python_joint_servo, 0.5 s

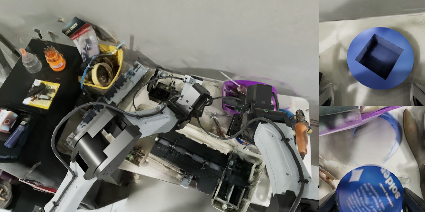R joints 7 104 75 -44 9 15, 397 -223 87, 30 -13 -95, -18 -98 8, 66. L joints -33 134 89 -2 -23 -21, 516 -21 14, 73 -2 -68, -5 -100 -3, 79. Camera 57 -33 816, 44 12 -89, 25 -97 0
right.servo_j([0.115, 1.817, 1.310, -0.773, 0.158, 0.259])
right.gripper.move(0.066)
left.servo_j([-0.582, 2.346, 1.559, -0.041, -0.401, -0.358])
left.gripper.move(0.079)

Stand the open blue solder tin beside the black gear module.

right.servo_j([0.113, 1.866, 1.252, -0.631, 0.157, 0.248])
right.gripper.move(0.025)
left.servo_j([-0.593, 2.139, 1.530, -0.192, -0.409, -0.359])
